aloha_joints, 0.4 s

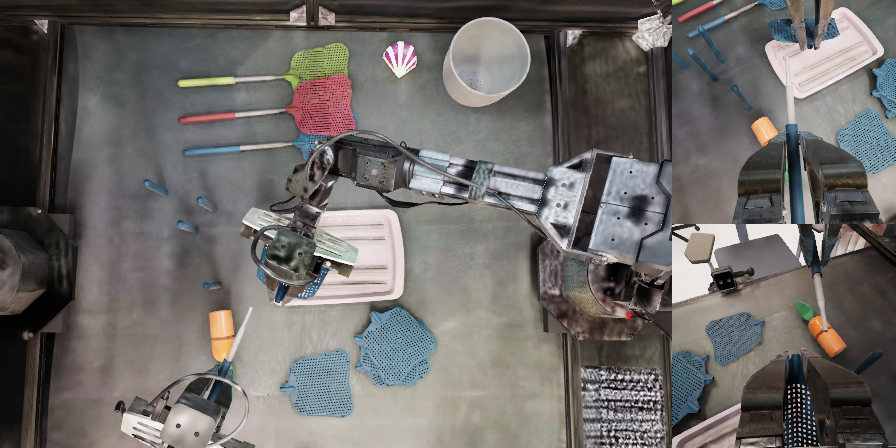R joints -17 28 -2 61 73 -109, -32 41 144, -79 30 -54, 36 93 -1, 8. L joints -42 14 8 42 86 -119, -132 114 163, 64 -28 -72, -40 -92 0, 10. Camera 0 -9 854, 10 -4 -99, 1 -100 4
[-0.729, 0.242, 0.142, 0.728, 1.510, -2.074, 0.15, -0.303, 0.495, -0.037, 1.062, 1.277, -1.899, 0.12]

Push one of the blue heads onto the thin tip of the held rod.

[-0.745, 0.346, 0.023, 0.736, 1.580, -2.112, 0.00, -0.320, 0.538, -0.107, 1.087, 1.332, -1.902, 0.00]
